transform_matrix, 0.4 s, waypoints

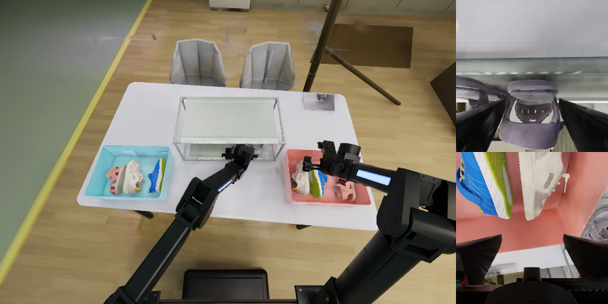R 444 -378 138, 48 8 -87, 9 99 14, 82. L 586 -71 33, 80 -6 -60, 7 100 0, 62. Camera 151 -1 859, 45 -1 -89, -2 -100 0
right matrix: -0.869 0.095 0.485 0.444 0.151 0.985 0.078 -0.378 -0.470 0.141 -0.871 0.138; gripper: 0.082
left matrix: -0.595 0.071 0.801 0.586 0.040 0.997 -0.059 -0.071 -0.803 -0.004 -0.596 0.033; gripper: 0.062

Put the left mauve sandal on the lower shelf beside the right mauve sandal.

right matrix: -0.869 0.095 0.485 0.444 0.151 0.986 0.077 -0.378 -0.471 0.140 -0.871 0.138; gripper: 0.083
left matrix: -0.595 0.071 0.801 0.586 0.040 0.997 -0.060 -0.071 -0.803 -0.004 -0.596 0.033; gripper: 0.084
